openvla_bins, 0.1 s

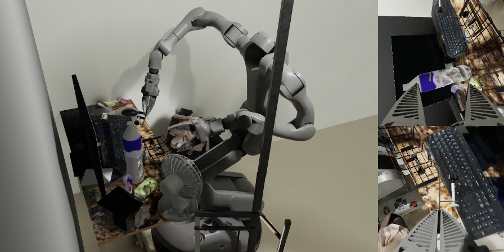R -247 -70 2112, -20 95 26, -98 -20 -1, 2. L -68 62 1716, -94 29 17, 34 85 40, 110. Camera 1241, 0 -83 -56

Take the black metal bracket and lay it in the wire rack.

122 130 125 127 123 133 0 119 125 134 126 132 130 226
